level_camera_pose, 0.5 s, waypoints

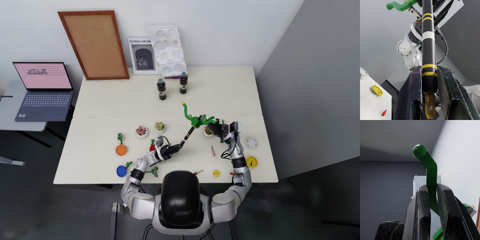R 124 676 317, -70 -71 9, 11 1 99, 10. L 5 842 273, 84 -51 18, -28 -69 -67, 15. Camera 1030, 0 90 44, 100 -1 0
R531669329430429509511501599010 L501710318584449518472431433015

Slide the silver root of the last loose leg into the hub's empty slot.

R530670329430430511512503599000 L501710318584449518472431433000
